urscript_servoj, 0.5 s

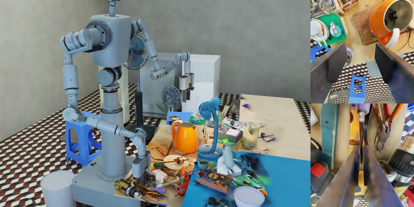R joints 114 -67 -110 -63 28 76 12, 370 -411 36, -1 0 -100, -9 -100 0, 5. L joints -117 -89 135 -105 -17 119 -38, 449 218 342, 0 1 -100, -21 -98 -1, 48. Camera 913 -1675 1017, -32 88 -34, 94 34 0
servoj([1.9864, -1.1629, -1.9284, -1.1069, 0.4956, 1.3263, 0.2051]) # right
rq_move(240) # right
servoj([-2.0412, -1.5587, 2.3494, -1.8248, -0.2938, 2.0742, -0.6718]) # left
rq_move(115) # left

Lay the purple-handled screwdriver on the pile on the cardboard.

servoj([1.9861, -1.1645, -1.9323, -1.0960, 0.4967, 1.3116, 0.1947]) # right
rq_move(255) # right
servoj([-2.0378, -1.5636, 2.3590, -1.8266, -0.2888, 2.0697, -0.6733]) # left
rq_move(116) # left
